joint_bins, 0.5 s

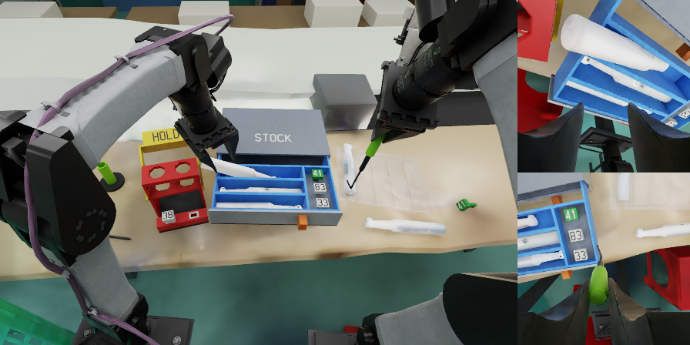R joints 6 86 112 -84 3 13, 294 -199 317, 53 0 -85, -11 -99 -7, 17. L joints -18 100 100 -79 1 -58, 314 92 195, 18 -8 -98, 63 -76 17, 43. Camera -69 -6 628, 64 3 -77, 7 -100 2

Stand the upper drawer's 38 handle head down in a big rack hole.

128 128 128 128 128 128 0 128 119 115 132 112 57 128
